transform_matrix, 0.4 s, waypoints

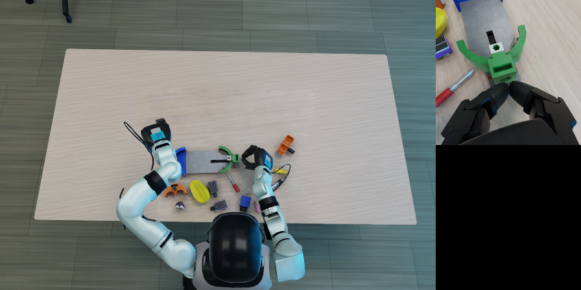R 362 -50 58, 16 69 -70, 97 -23 -1, 0, tips -9 80 121, -7 87 120, -47 42 56. L 351 232 256, -1 0 -100, 98 19 -1, 94, tips 19 25 124, 20 136 130, 46 40 54. Camera 59 57 1200, 30 0 -95, 3 -100 1
right matrix: 0.171 0.972 0.159 0.362 0.680 -0.233 0.695 -0.050 0.713 -0.011 -0.701 0.058; gripper: 0.000; thumb: -0.009 0.080 0.121; index: -0.007 0.087 0.120; middle: -0.047 0.042 0.056
left matrix: -0.186 0.982 -0.013 0.351 0.982 0.187 0.005 0.232 0.007 -0.012 -1.000 0.256; gripper: 0.094; thumb: 0.019 0.025 0.124; index: 0.020 0.136 0.130; middle: 0.046 0.040 0.054

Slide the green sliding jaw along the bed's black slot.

right matrix: 0.164 0.973 0.164 0.363 0.685 -0.232 0.691 -0.050 0.710 -0.001 -0.704 0.032
left matrix: -0.188 0.982 -0.012 0.351 0.982 0.188 0.005 0.232 0.007 -0.011 -1.000 0.257
